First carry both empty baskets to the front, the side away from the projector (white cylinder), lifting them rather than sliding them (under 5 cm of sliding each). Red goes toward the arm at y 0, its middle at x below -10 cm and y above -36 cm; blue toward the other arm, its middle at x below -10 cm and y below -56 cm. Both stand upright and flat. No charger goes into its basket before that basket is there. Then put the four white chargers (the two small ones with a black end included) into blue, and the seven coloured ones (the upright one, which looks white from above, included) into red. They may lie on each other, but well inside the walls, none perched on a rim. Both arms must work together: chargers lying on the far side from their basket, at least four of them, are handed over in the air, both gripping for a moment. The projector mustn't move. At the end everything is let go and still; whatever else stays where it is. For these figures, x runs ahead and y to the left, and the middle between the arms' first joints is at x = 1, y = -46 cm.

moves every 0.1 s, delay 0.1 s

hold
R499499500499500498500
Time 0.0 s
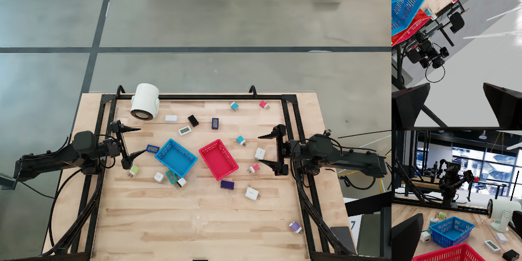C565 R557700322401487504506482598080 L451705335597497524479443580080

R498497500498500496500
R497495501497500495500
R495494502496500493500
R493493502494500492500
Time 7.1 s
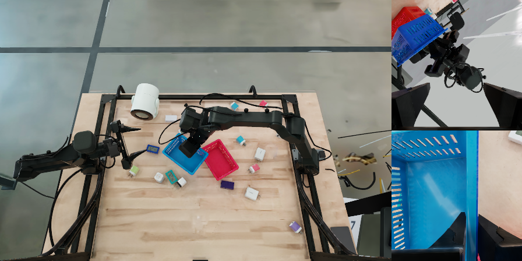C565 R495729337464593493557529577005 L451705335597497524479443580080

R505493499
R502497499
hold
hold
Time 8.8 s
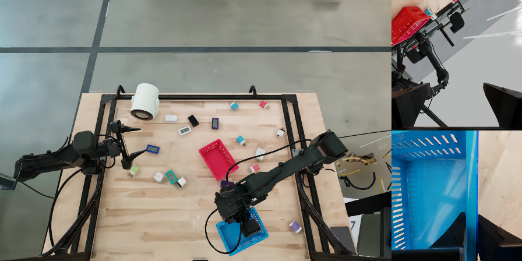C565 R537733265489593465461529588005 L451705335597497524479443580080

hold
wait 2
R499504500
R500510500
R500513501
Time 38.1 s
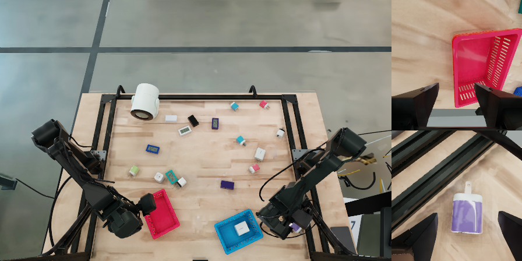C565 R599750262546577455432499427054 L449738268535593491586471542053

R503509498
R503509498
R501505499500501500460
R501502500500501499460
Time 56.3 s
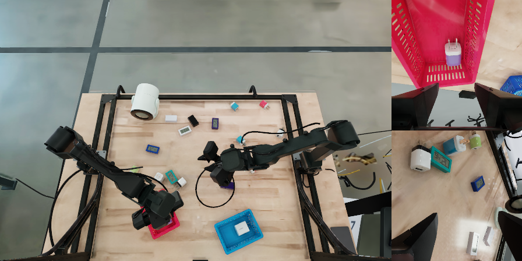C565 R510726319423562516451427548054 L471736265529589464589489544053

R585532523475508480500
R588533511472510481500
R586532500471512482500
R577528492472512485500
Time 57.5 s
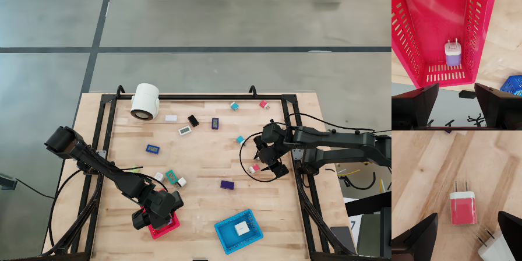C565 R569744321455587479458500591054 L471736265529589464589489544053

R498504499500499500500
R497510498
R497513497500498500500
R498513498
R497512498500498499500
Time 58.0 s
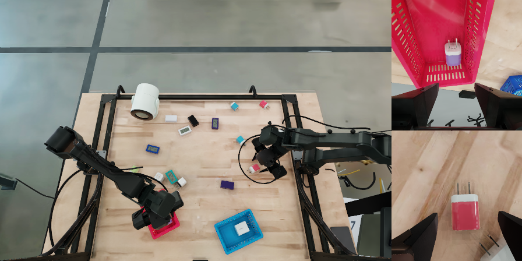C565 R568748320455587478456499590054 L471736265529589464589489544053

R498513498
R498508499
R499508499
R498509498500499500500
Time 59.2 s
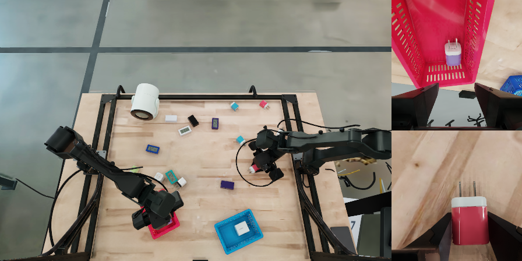C565 R566753319456587477453500588028 L471736265529589464589489544053

R500485500
R500486500
R500486500
R499491500
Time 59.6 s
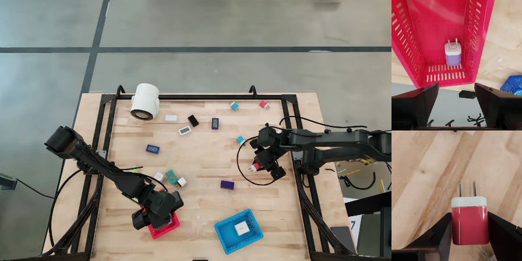C565 R566747319456587477453500588028 L471736265529589464589489544053

R500497500
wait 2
R498499501
R494497502500503500490
R487494504499506501490
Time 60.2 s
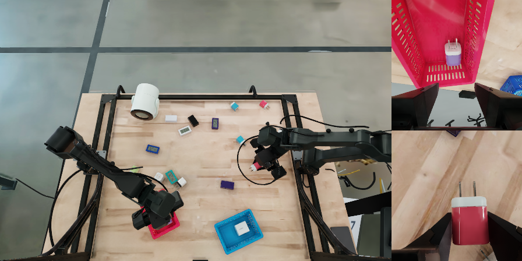C565 R566746319456587477453500588028 L471736265529589464589489544053

R481492505499509501490
R476490505498511501490
R471488505498513502490
R466486505496515503490
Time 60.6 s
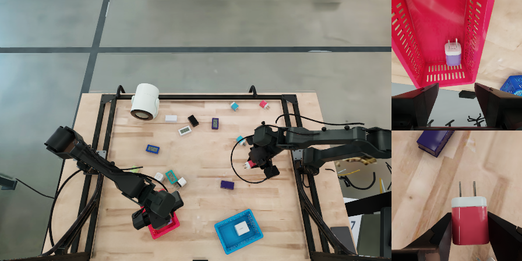C565 R558743321453586482465501594028 L471736265529589464589489544053

R461485504495516504490
R457484503494518505490
R454484501493519505490
R452483499492519506490
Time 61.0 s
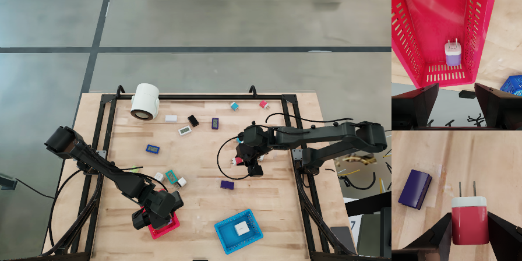C565 R542737322445583488488506599028 L471736265529589464589489544053

R450484497490520507490
R449484494489520508490
R450485491488519508490
R452485490487519509490
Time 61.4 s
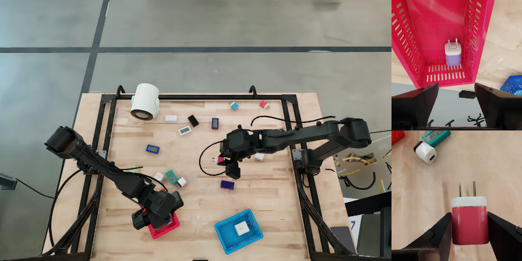C565 R521731320435576495514519597028 L471736265529589464589489544053

R454487488486518509490
R456489486486517509490
R460490485486514509490
R464491485486513508490
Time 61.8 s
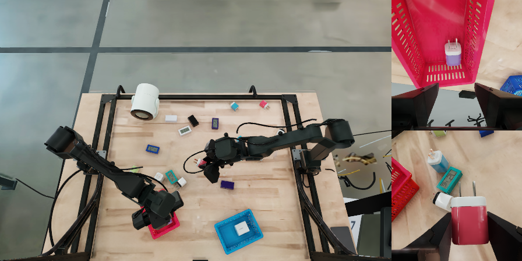C565 R503727315426567499534538586028 L471736265529589464589489544053

R469492486487511507490
R474494486489509507490
R480497488491508506490
R486497492493506504490
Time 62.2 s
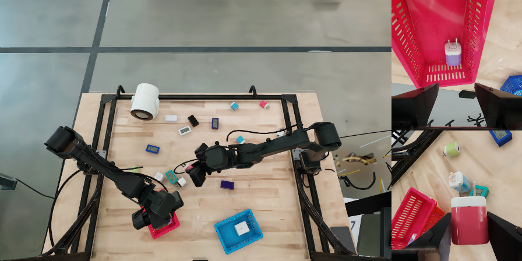C565 R490724310419559501541554573028 L471736265529589464589489544053

R492498495495503502490
R496499499
hold
hold
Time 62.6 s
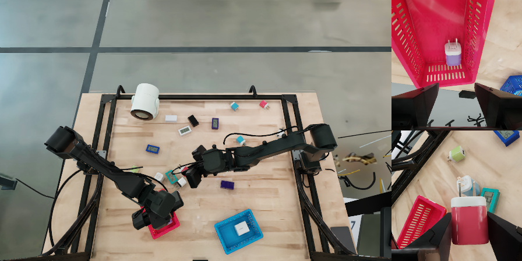C565 R487724308418557502543559568028 L471736265529589464589489544053

hold
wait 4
L503493511501500495500
L507486522503500489500
L508483528504499486500
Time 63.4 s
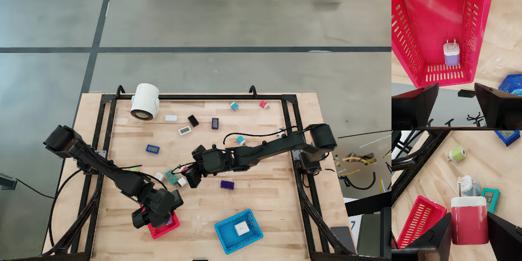C565 R487724308418557501542559568028 L472735267532588465588485544053

L507484529505498486500
L506485529506498487500
L505485529506499487500
L504484529506498487500
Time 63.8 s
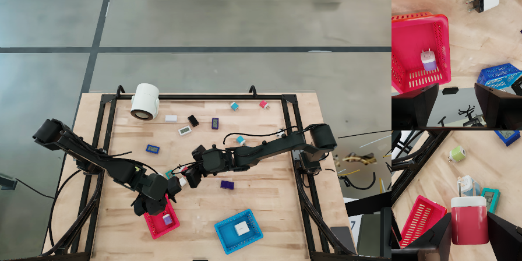C565 R487724308418557501542559568028 L475728278549582471583466544053

L502485529507497487500
L500485530508497488500
L500486531508497488500
L499486531508497488500
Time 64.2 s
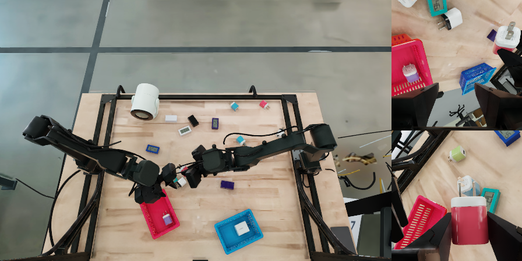C565 R487724308418557501542559568028 L476722290564574480574448542053

L498486530508496488500
L496487531509495489500
L495488531509495489500
L504495527508495490500
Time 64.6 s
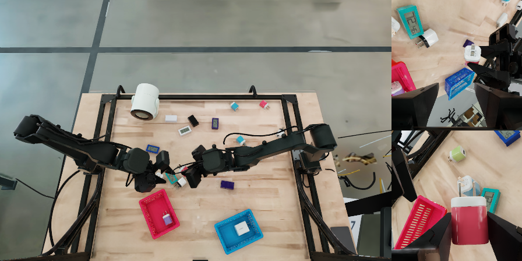C565 R487724308418557501542559568028 L475717302576564491562432539053

L514501521507496492500
L519509511504498496500
L519513504
L517512501
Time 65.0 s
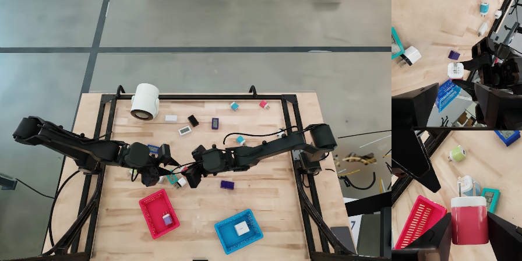C565 R487724308418557501542559568028 L481718309582557499554424536053

L509506500
L507505500
L508506500
L509506500
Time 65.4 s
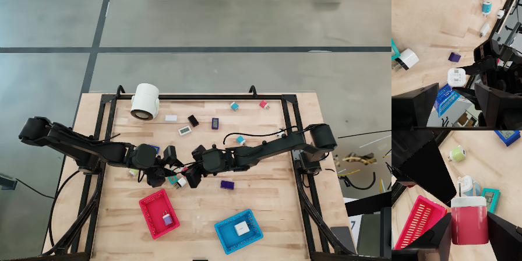C565 R487724308418557501542559568028 L485722309582558499554424536053

L507504500
L505503500
L505503500
L505503500
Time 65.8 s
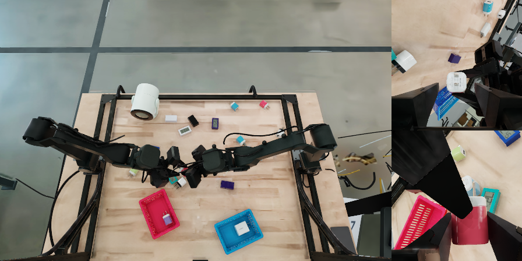C565 R487724308418557501542559568028 L488723309582558499554424536053

L504503500
L504503500
L503502500
L501501500500500500460
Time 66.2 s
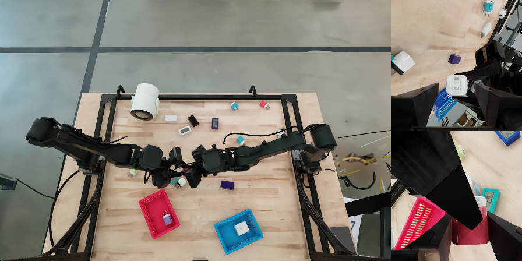C565 R487724308418557501542559568028 L489725309582558499554424536053

L501500500500500500460
L501500500500500500460
L500500500500500500472
L500500501500500499472
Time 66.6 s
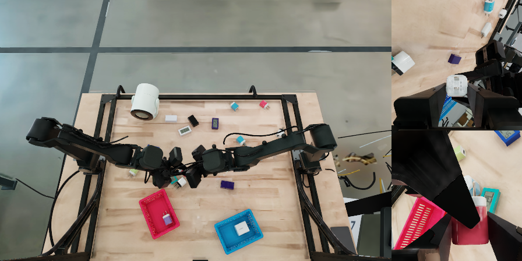C565 R487724308418557501542559568028 L489725309582558499554424536028

L500500500500500500472
hold
hold
hold
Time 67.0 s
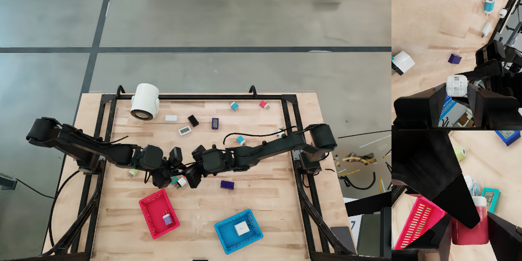C565 R487724308418557501542559568028 L489725309582558499554424536028

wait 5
R500500499501500500527
R500499499500500500527
R505497500500500500524
R510494500500500500506
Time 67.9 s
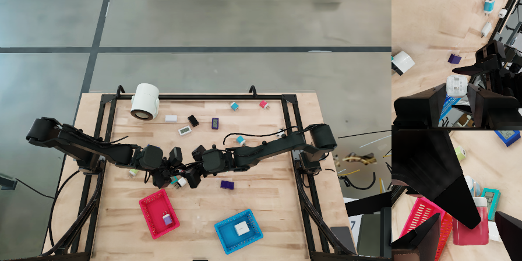C565 R487723308418557501542559568051 L489725309582558499554424536028

R512493500
R512494500
R512494500
R513494499
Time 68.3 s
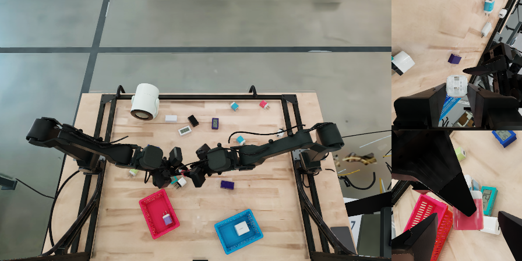C565 R492720308418557501542559569054 L489725309582558499554424536028

R508497500
R503499500
hold
hold
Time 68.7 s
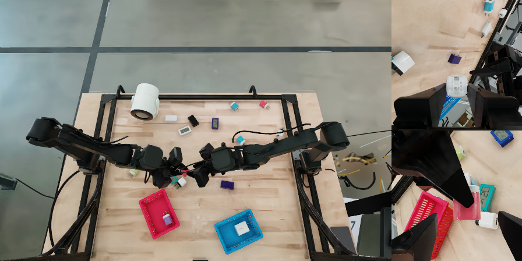C565 R494719308418557501542559569054 L489725309582558499554424536028

hold
L495506488497502506490
L490513476493504513490
L485514470491504517490
L482513471490504518490
L479511472491503518490
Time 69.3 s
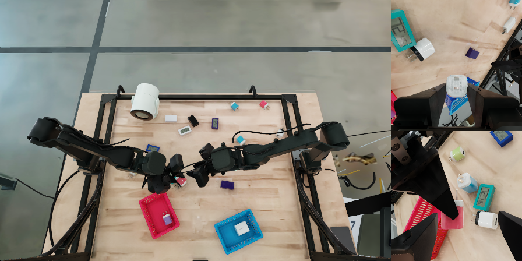C565 R494719308418557501542559569054 L485729300570570490568438539028

L477510473492503518490
L475508475493502518490
L473507477494501519490
L471504478495500519490
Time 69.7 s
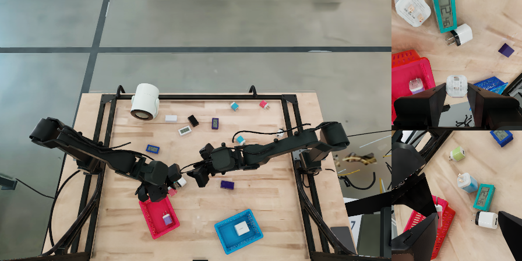C565 R494719308418557501542559569054 L475732290550584481582461542028

L470503480495500519490
L475510482496500517490
L480518484498499514490
L491527489499499508490
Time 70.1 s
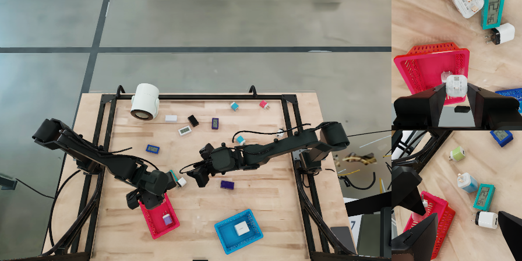C565 R494719308418557501542559569054 L464735283528593476588484544028

L499532493
L503530496
L503524497
L503516498
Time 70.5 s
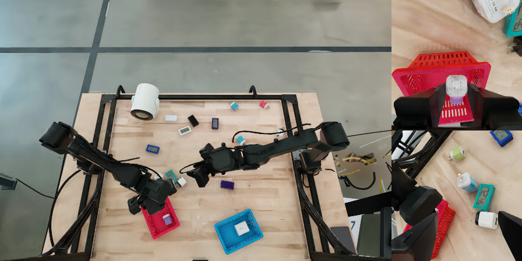C565 R494719308418557501542559569054 L463746280524594476589489545028

L501512498
L501506499500500500514
L500503500500500500509
L499495501500500500507
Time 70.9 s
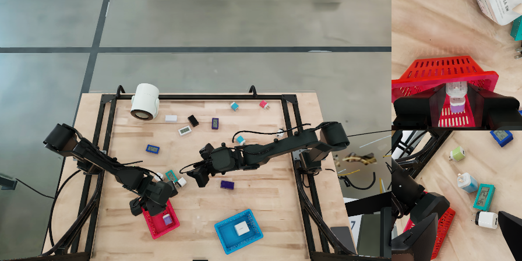C565 R494719308418557501542559569054 L464750279524594476589489544033

L498488501
L497480502
L496475503
L496472504500500500517
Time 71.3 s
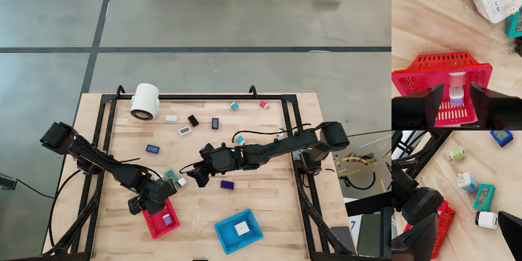C565 R494719308418557501542559569054 L463745280524594476589489545037

L496472504500500501517
L498483502500500500511
L499495501
hold
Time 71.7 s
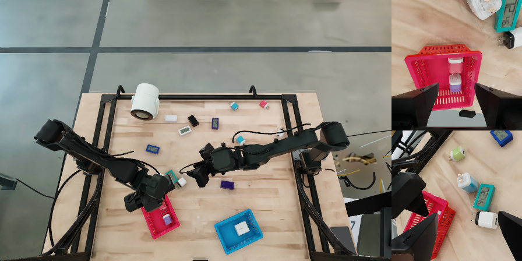C565 R494719308418557501542559569054 L462736282524594476589489545053

hold
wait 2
R505504508502502498500
R519511525506505495500
R539520547511509491500
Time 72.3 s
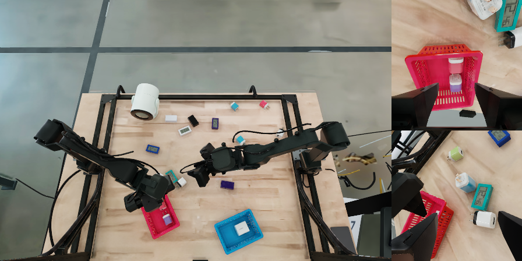C565 R496720310419558504544557569054 L462736281524594476589489545053

R559529563516512486500
R576535568518513482500
R587537565518513479500
R589537557516512479500
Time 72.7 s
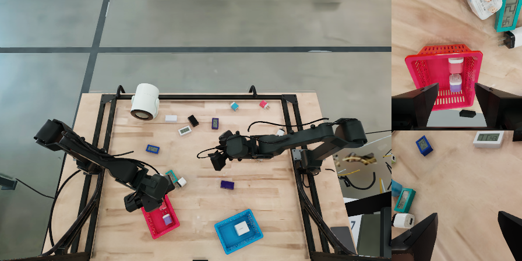C565 R521731334434570529564531570054 L462736281524594476589489545053

R583534544514510480500
R568527530510507483500
R543517516506504489500
R517507506502502496500
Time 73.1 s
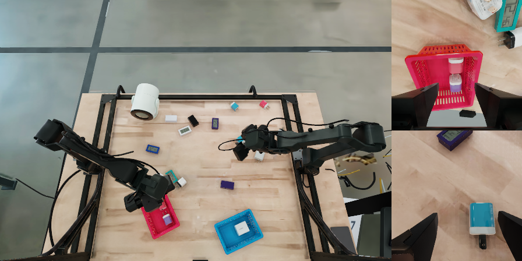C565 R551743350458577548576501565054 L462736281524594476589489545053

R503501501
hold
hold
hold
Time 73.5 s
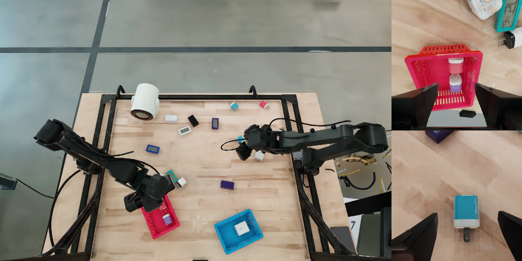C565 R554744350460577549577499564054 L462736282524594476589489545053

R498504502
R498509503500501500500
R498513503
R498513503500502500500
R498513503
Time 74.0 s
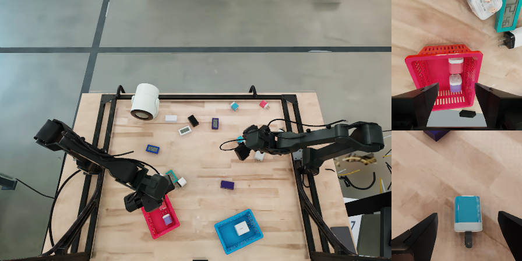C565 R553747351460577550577499563054 L462736282524594476589489545053

R499513503
R499508502
R499508502500501500500
R499509502
